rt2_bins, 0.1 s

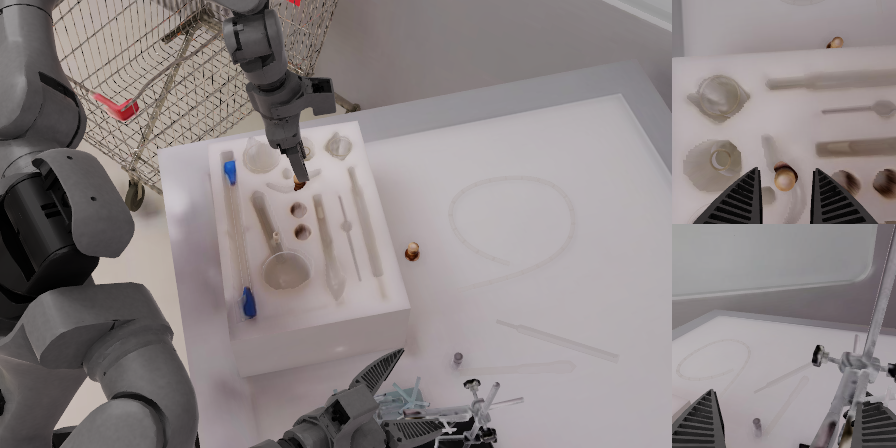R 344 -252 257, 93 2 -36, 1 -100 -2, 119. L 426 237 218, 16 -7 -99, -43 -90 -1, 44. Camera 8 -524 1336, 30 46 -84, 84 -55 0

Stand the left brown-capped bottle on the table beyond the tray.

0 128 128 128 128 128 128 2 124 130 126 128 129 128 160
